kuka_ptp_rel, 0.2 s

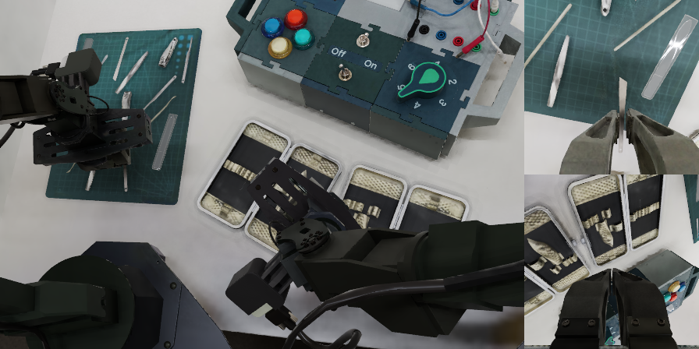R joints 82 12 36 -50 38 -15, 145 62 115, 47 18 -86, 57 69 45, 0. L joints 12 3 59 -1 26 1, 215 337 58, 1 1 -100, 19 -98 -1, 4. Camera -4 -1 712, 28 19 -94, 5 -98 -18

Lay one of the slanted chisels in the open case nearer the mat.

L: PTP_REL {A1 -0.03, A2 -0.03, A3 0.07, A4 -0.12, A5 0.13, A6 0.32}
L: GRIP(0.0)
